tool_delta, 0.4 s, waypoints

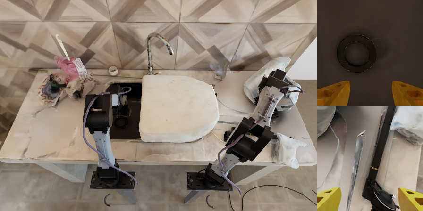R 494 760 445, 41 91 4, 10 -1 -99, 61. L -222 1011 583, 2 97 22, 100 -2 -2, 45. Camera 979, 0 84 54, 100 0 0

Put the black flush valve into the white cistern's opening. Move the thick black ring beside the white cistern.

R502511566487502525499 L488502564501496500499
